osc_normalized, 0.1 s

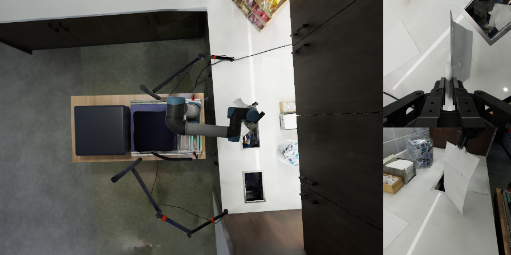R 429 151 319, 19 23 -95, -62 -73 -30, 9. Camera -7 65 1994, 0 -3 -100, 100 -1 0

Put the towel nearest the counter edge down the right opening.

[-0.001, 0.001, -0.003, 0.000, 0.000, 0.000, 0.99]
